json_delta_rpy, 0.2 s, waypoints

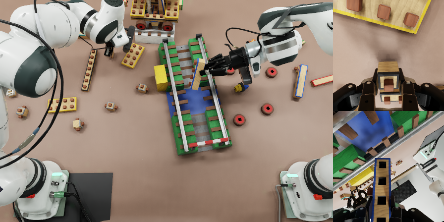R 400 -115 181, -15 92 -35, -85 6 52, 32. L 583 302 34, 3 26 -97, -99 16 1, 32. Camera -93 19 1035, 35 1 -94, 0 -100 -1

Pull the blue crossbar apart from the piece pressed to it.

{"right": {"position": {"x": -0.1, "y": 0.0, "z": 0.0}, "rotation": {"roll": -0.1, "pitch": -0.1, "yaw": 0.1}, "grip": 0.00}, "left": {"position": {"x": -0.9, "y": -0.3, "z": -0.7}, "rotation": {"roll": -0.2, "pitch": 0.1, "yaw": -0.2}, "grip": 0.01}}
